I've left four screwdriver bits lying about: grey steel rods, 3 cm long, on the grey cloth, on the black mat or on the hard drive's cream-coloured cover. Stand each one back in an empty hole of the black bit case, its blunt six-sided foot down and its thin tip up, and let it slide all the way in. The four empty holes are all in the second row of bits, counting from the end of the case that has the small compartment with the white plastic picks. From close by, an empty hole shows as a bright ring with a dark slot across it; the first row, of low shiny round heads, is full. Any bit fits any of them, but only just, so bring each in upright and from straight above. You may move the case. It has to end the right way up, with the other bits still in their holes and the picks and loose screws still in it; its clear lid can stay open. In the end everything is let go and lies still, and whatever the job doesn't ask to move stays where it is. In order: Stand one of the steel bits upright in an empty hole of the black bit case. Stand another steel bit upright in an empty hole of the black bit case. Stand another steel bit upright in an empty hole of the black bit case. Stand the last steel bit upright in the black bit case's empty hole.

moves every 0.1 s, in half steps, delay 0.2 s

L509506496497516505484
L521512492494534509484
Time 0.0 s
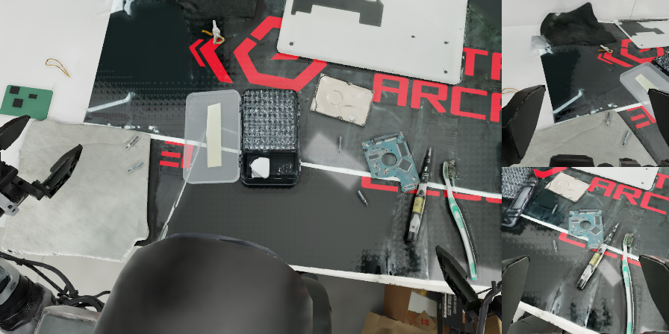C578 R568634255476557579597507524082e559629193 L436636293552528581585492448082e438645228

L545540481489556518460
L566568473486568521461e469476475
L574598472485566527474e476480470
L574612472487560529492
L556600481491540526500
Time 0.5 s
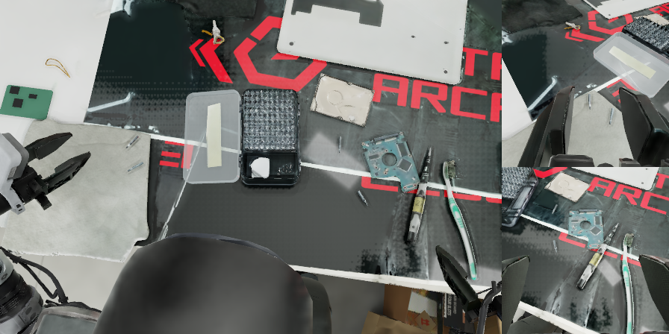C578 R568634255476557579597507524082e559629193 L444645290571542557565495424031e434643226

L530586488491524526500
L511550496495510517500e487490494
L502522500498504509500e485488495
hold
L502496502
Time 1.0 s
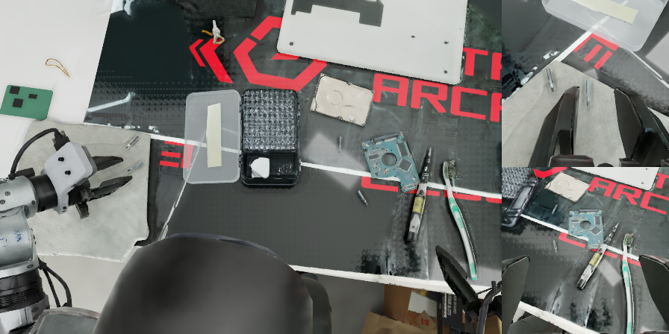C578 R568634255476557579597507524082e559629193 L453663286573558535545497411027e432641224

L500494502
L498494502
L498496502
hold
hold
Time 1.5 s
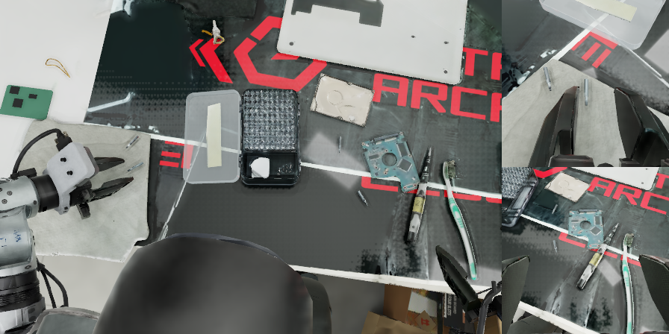C578 R568634255476557579597507524082e559629193 L453664286574558534544496411027e431640223

L499502504
L501506508
L502512510
L503516507498498500500e490492502
L503516506e488488500
L507514505498500498492
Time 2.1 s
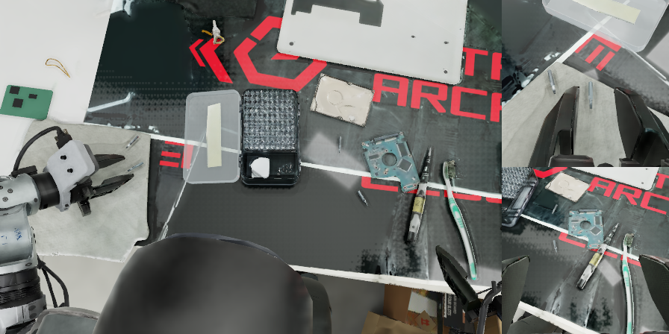C578 R568634255476557579597507524082e559629193 L453664288573558536545498411027e431640224

L507516505500498498492
L505516505
L503516506
L501516506
L500514502
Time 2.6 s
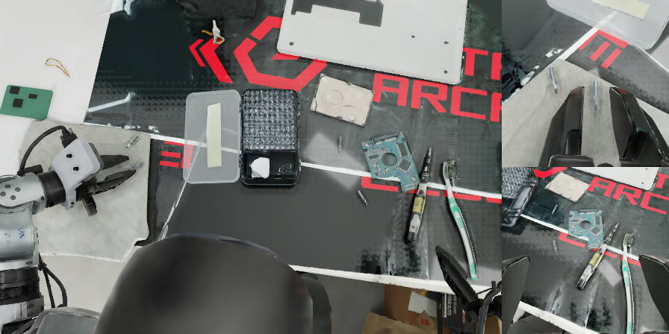C578 R568634255476557579597507524082e559629193 L454667289573558537546498411019e430639224

L502514498
L502512498e493494497
L501512496e493494497
L503510495
L504510497
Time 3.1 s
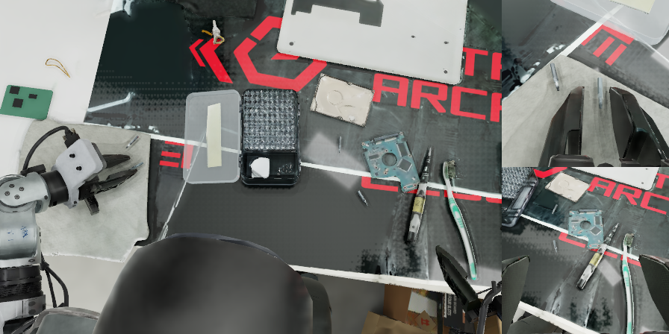C578 R568634255476557579597507524082e559629193 L453669289572558537546498411019e430640225

L501510496
L501510496
L501512496
L501512496
L501512494
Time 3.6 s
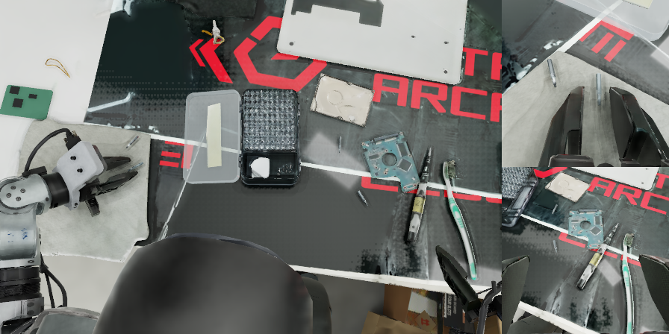C578 R568634255476557579597507524082e559629193 L453670289573558537546498411019e429639224

L501512494
L499514494
L499514494
L499516494
L500500500500500500500
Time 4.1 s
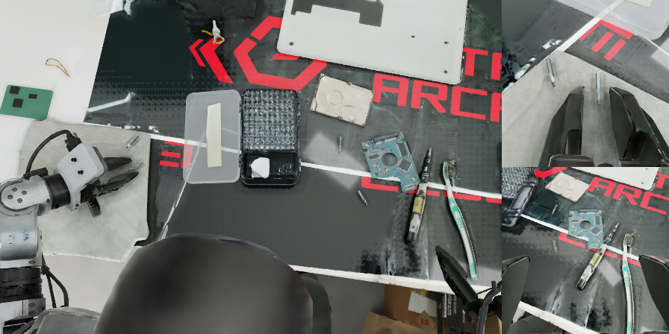C578 R568634255476557579597507524082e559629193 L454671289573557537546499411019e430639224

hold
hold
hold
L498504498
L498504498
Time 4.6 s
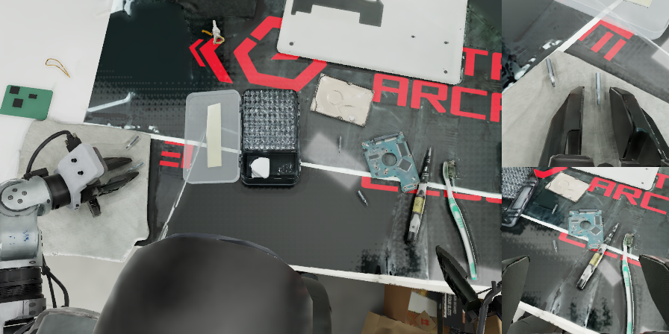C578 R568634255476557579597507524082e559629193 L454671289573557538546499411019e430640224

L500504500500500500493
L500506500500500500493
L500506498500500500484
L500504498498500500487
L500506498
L500504498
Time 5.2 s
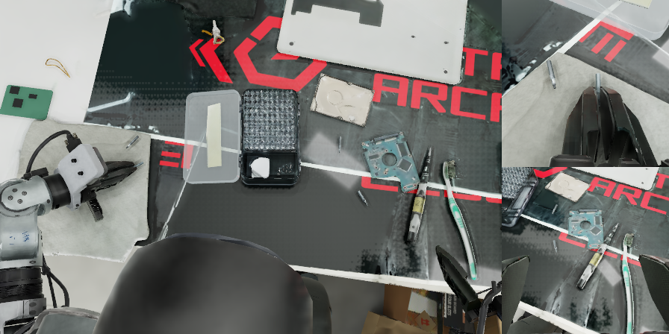C578 R568634255476557579597507524082e559629193 L454670289574556538545500411003e430640224

L502504498
L506482499497506505498
L510462500495512507498
L522450498494538520498
L531448500491560528498
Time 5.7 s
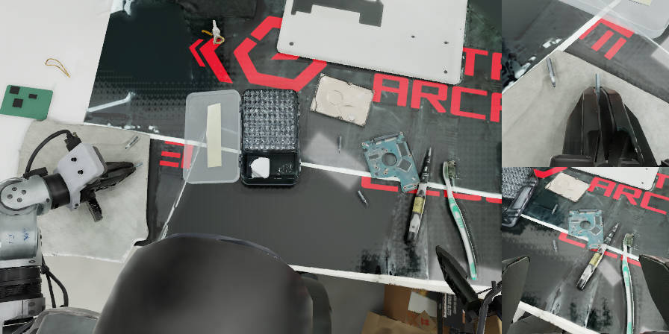C578 R568634255476557579597507524082e559629193 L453670289573559536545499411003e429638226

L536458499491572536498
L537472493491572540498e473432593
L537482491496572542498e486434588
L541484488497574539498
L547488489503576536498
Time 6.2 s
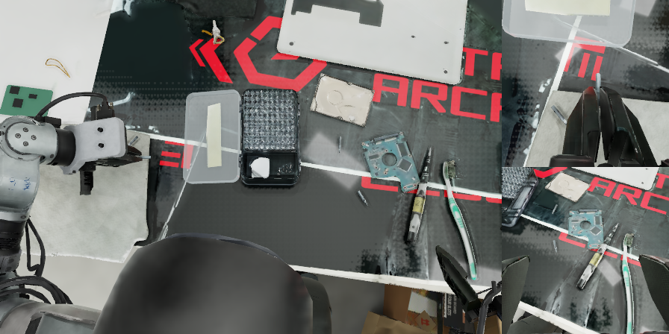C578 R568634255476557579597507524082e559629193 L460660290562579501500502400003e423628242

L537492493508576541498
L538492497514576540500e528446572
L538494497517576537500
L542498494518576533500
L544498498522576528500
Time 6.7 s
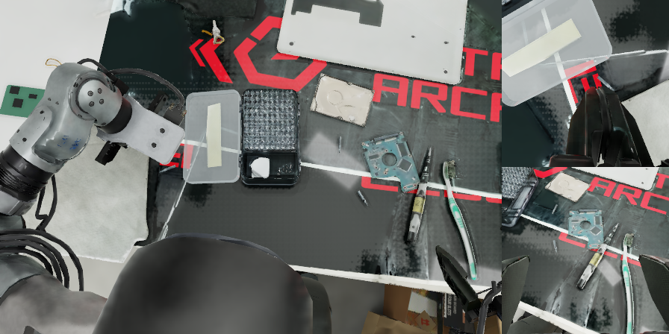C578 R568634255476557579597507524082e559629193 L471654291531593481445501417000e427618261

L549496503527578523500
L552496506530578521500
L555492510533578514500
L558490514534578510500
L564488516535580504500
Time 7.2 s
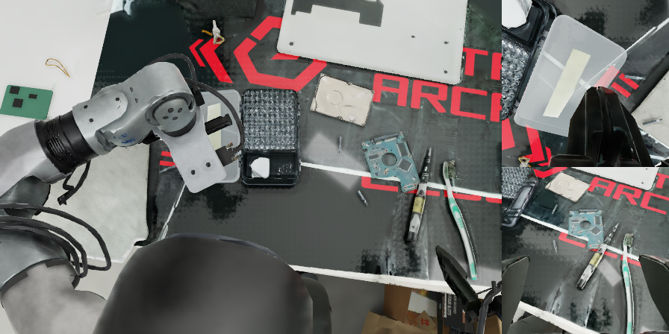C578 R568634255476557579597507524082e559629193 L483654291503600491407499462000e438610272

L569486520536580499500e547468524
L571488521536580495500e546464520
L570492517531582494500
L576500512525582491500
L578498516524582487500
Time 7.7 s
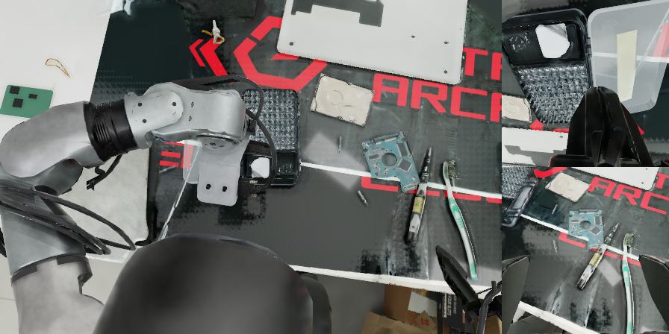C578 R568634255476557579597507524082e559629193 L497653293504599515403501522000e448607277

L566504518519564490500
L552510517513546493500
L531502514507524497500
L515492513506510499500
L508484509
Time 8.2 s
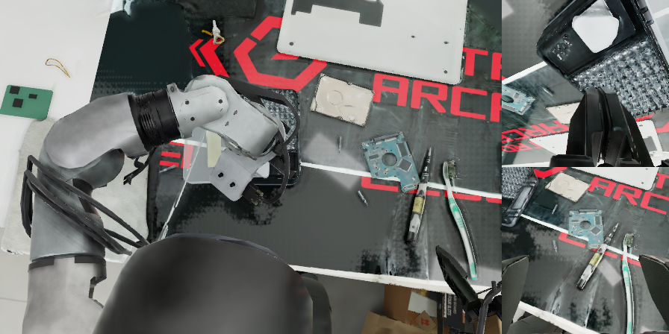C578 R568634255476557579597507524082e559629193 L512657294520596519425502566000e459607279

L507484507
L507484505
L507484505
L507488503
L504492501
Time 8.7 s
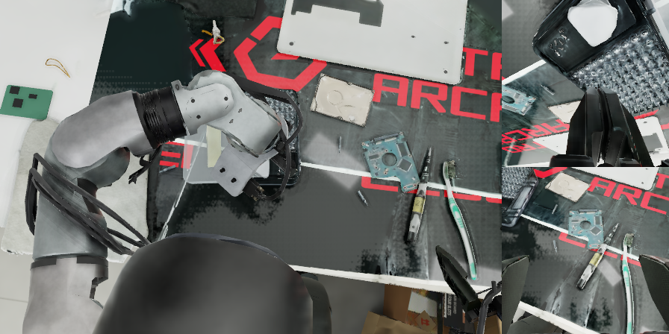C578 R568634255476557579597507524082e559629193 L512656295520596520426501568000e460607279

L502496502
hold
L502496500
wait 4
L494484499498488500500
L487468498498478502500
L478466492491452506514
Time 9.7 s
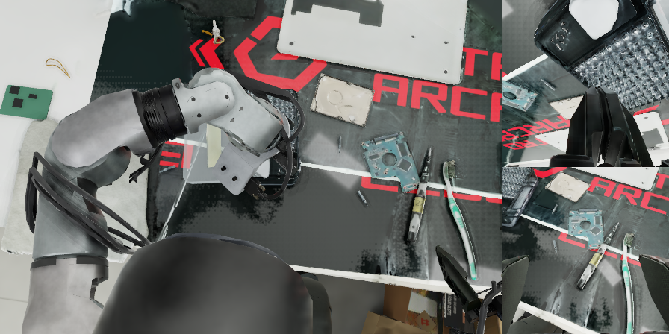C578 R568634255476557579597507524082e559629193 L513655295521596521426501567000e460606279

L471474489483430509507
L463486485476416511506
L459492485471414510500
L454500484467414506506e477488498
L454502484466414502500e473486497
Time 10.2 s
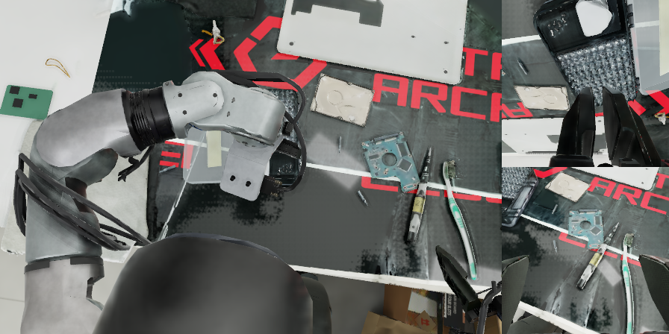C578 R568634255476557579597507524082e559629193 L507649295506598519404500529008e457604279

L450510483464416501506
L452514481463416497505
L452516483464416491506
L456512484466418484500
L457512486470420479506e436498475
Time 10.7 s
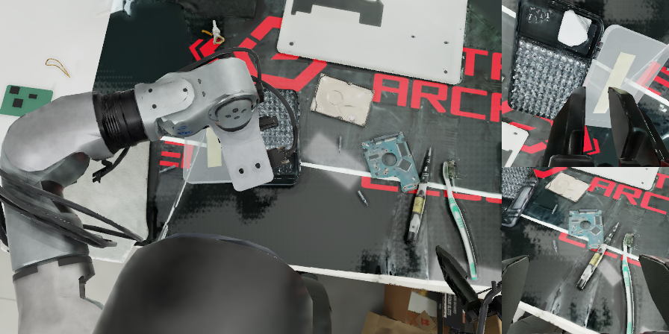C578 R568634255476557579597507524082e559629193 L496650293501600494406498465018e449603277

L459512485471420475500e433496468
L456520482470422471500
L455524480472422469500
L459518485481424463500
L461516487486424460500
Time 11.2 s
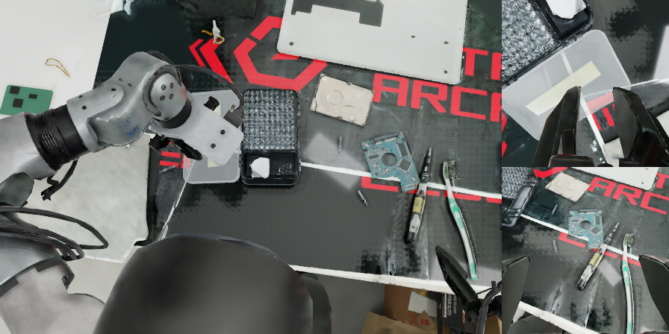C578 R568634255476557579597507524082e559629193 L484653291527594479447497415025e434604270

L461518489494426456500
L464516493500428455500
L467520496506428454500
L467522498509426451500
L471530497509444462500
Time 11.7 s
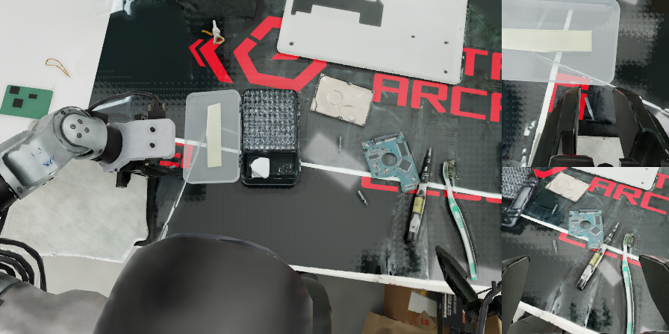C578 R568634255476557579597507524082e559629193 L471660288559580499504496400025e420603253

L473536499509460474500
L482528499506480489500
L487518494499492496500
L492510491
L494512489
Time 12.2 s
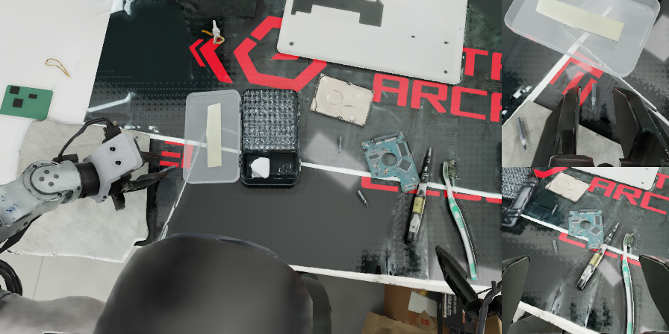C578 R568634255476557579597507524082e559629193 L466665288571565527537498407025e417602247

L495510487
L493510487
L494508489
L497504494
L497502496
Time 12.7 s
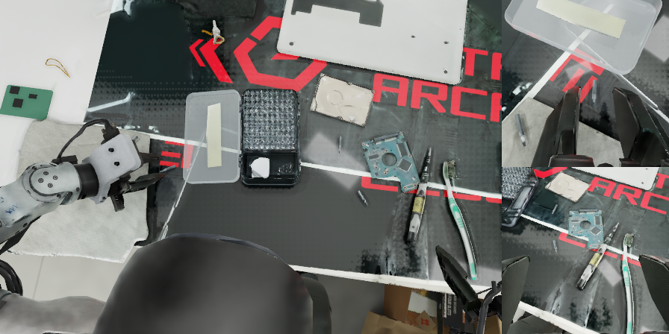C578 R568634255476557579597507524082e559629193 L466666288571565527537497407025e417602247

L497502496
hold
hold
hold
hold
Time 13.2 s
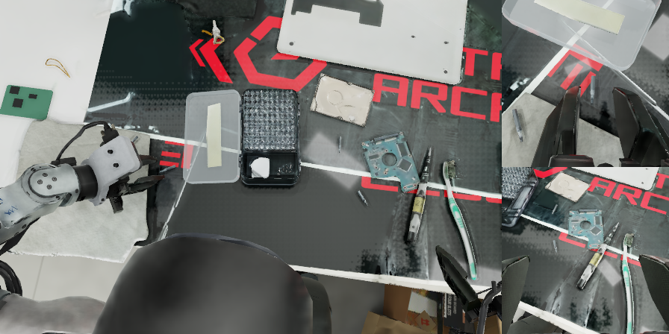C578 R568634255476557579597507524082e559629193 L465666287571565526537496407025e417602247

L502504502
L505510503
L505514505
L501516506
L501512506502502502500
L501512506502502502494
L501514506502502502494
L501516506
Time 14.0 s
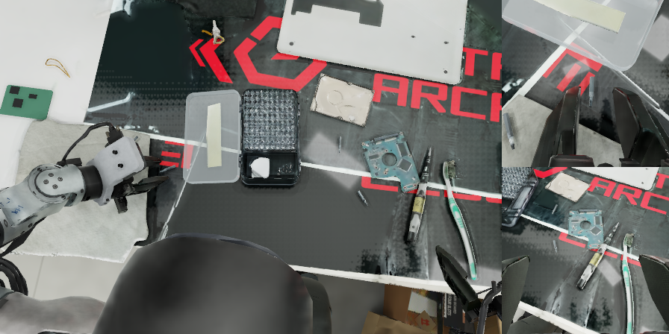C578 R568634255476557579597507524082e559629193 L466669287572565525537495407024e417604247

L503516506
L501510506
L501508504
L501506504
L500506502
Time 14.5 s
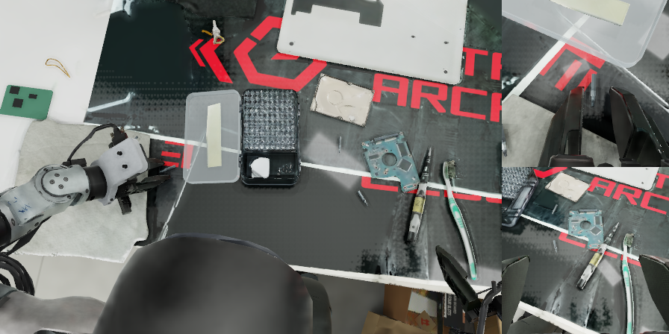C578 R568634255476557579597507524082e559629193 L466672288572565525537496407019e417607248

L498508502
L500508500
L500510500
L498512498
L498512498
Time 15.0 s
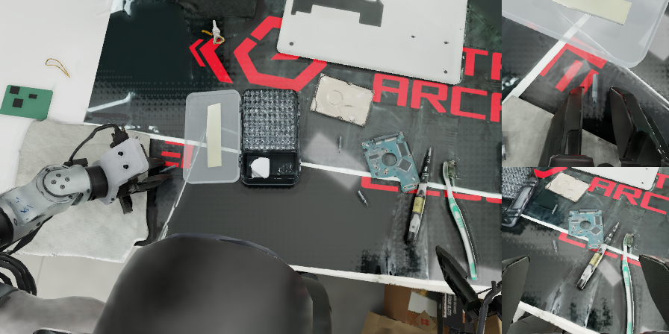C578 R568634255476557579597507524082e559629193 L467672288572564526536496407019e418608248

L500500500500500500500
hold
hold
hold
hold
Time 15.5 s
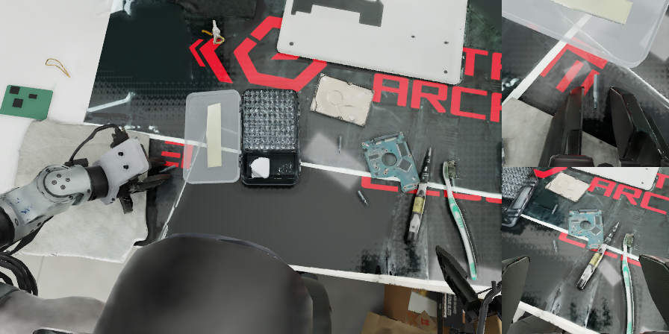C578 R568634255476557579597507524082e559629193 L467673288572564526536497407019e418609248

L498504498500500500493
L493506497500500500493
L493506497500500500485
L497504496500500500487
L499504496
L499504496
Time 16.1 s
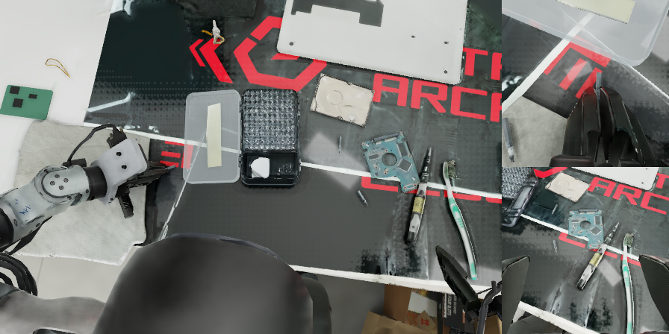C578 R568634255476557579597507524082e559629193 L466673288572564527537498407003e418608248

L499504494
L503482495497506505499
L507460497495512507499
L514450499494534520499
L525448501493554528499
L525458501495566540499
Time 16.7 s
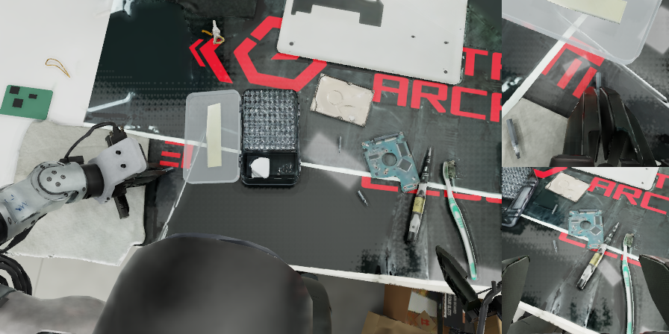C578 R568634255476557579597507524082e559629193 L466669287571568521531497405002e418606249

L520468500498568545499
L521474502505570546499
L518476507509570545499
L520476510516570542499
L520480510518568541499
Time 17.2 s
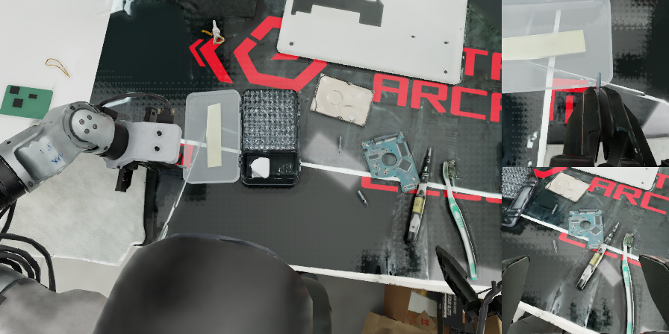C578 R568634255476557579597507524082e559629193 L474660287551585487480497402002e422605258

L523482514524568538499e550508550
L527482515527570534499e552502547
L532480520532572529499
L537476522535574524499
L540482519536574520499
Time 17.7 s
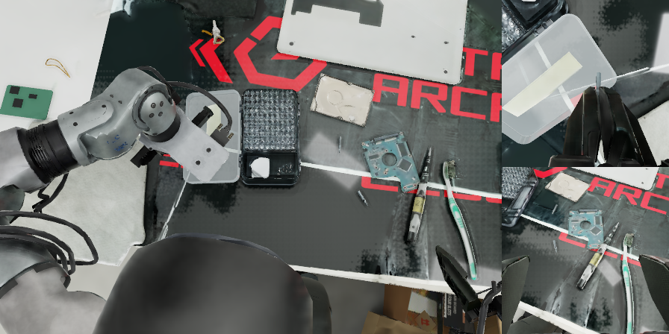C578 R568634255476557579597507524082e559629193 L481657288516597481432497427002e433607269

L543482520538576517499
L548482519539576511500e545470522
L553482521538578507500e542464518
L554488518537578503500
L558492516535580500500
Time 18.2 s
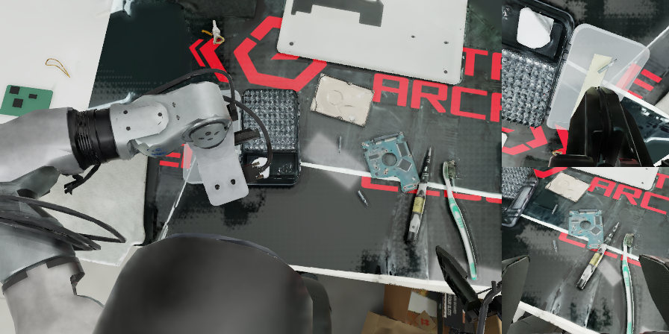C578 R568634255476557579597507524082e559629193 L490653291498600504403499475000e444604276

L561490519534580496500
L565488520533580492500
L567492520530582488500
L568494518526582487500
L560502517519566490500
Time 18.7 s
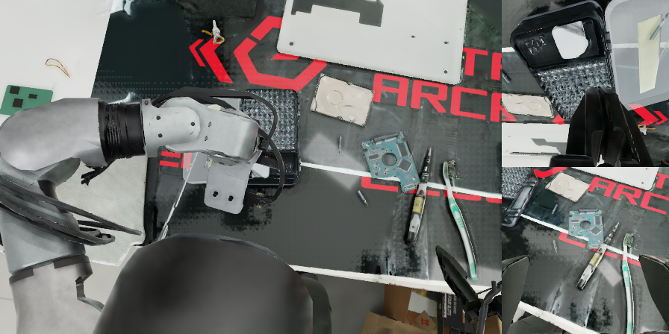C578 R568634255476557579597507524082e559629193 L503653293510596524406501534000e451601278

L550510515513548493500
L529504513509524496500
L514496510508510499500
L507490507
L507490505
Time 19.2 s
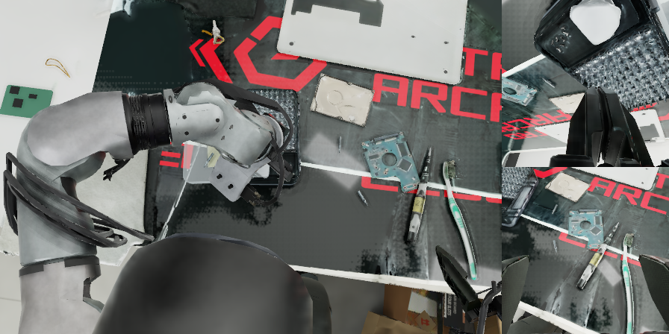C578 R568634255476557579597507524082e559629193 L512656294526593526426502567000e456602279

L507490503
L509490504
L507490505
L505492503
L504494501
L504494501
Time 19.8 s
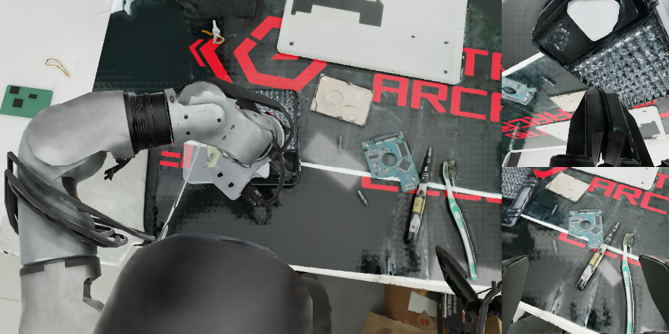C578 R568634255476557579597507524082e559629193 L512656295526593527426501568000e456602279

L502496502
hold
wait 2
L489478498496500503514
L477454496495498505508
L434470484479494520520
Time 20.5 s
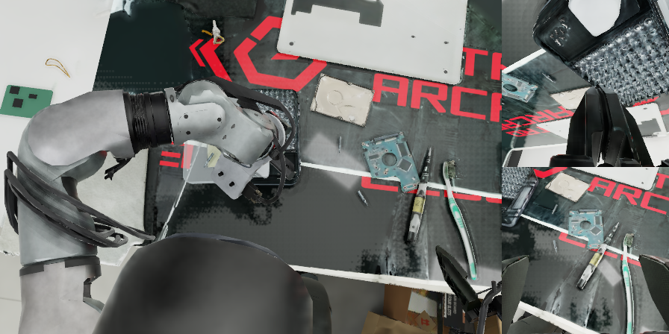C578 R568634255476557579597507524082e559629193 L513654295527592528427501568002e456601279

L397502473466494533515
L380546468458494538511
L381570472458494538500
L410578476469496528500
L438576483479496518500
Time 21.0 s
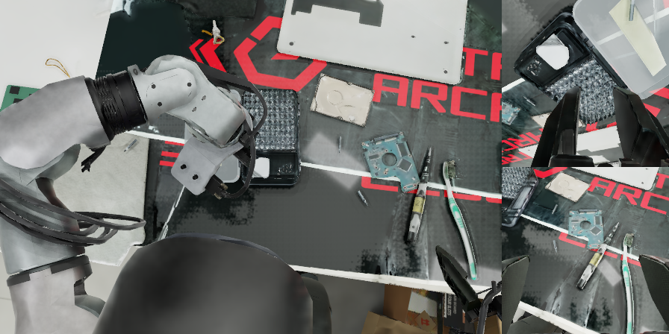C578 R568634255476557579597507524082e559629193 L496653293509599513424498565025e452596278

L464548495492498510500e492536500
L482522499497500507500e496522499
L496504501
hold
L496504499
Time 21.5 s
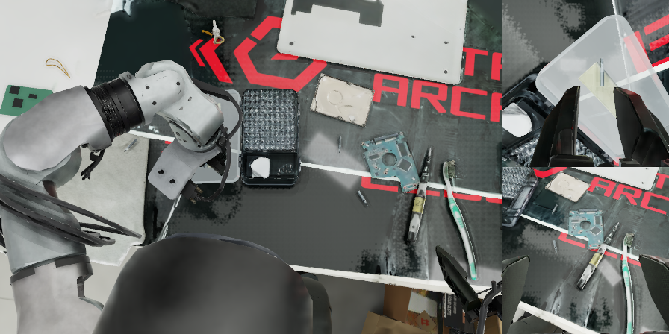C578 R568634255476557579597507524082e559629193 L486664291498600501423498564026e450603278

L495504497
L497504496
L498502498
hold
hold
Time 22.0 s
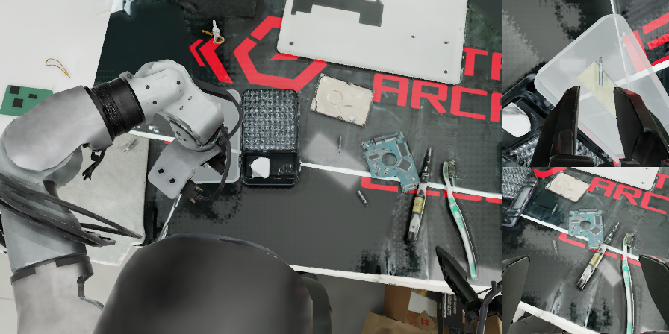C578 R568634255476557579597507524082e559629193 L486664291498600501423498564026e450603278

L498506500499496494500
L498512502498494490500
L501512506499492486500
L503506507502496487500
L503506507503494483500
L505508507502492479500
L506508509502490477500
